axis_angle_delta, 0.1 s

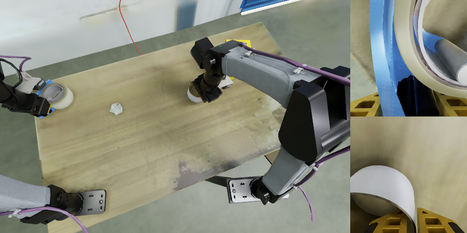R 349 -155 38, 0 0 -100, -90 -45 0, 6. L 329 461 38, 1 0 -100, -16 -99 0, 38. Camera 88 -6 610, 31 -5 -95, -7 -100 3

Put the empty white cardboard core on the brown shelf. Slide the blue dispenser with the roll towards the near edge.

right position: -0.3 -0.3 2.0; rotation: -0.55 0.83 -0.15 0.7; gripper: 0.0
left position: -0.4 -0.3 2.0; rotation: -0.36 0.93 0.09 1.3; gripper: 0.0
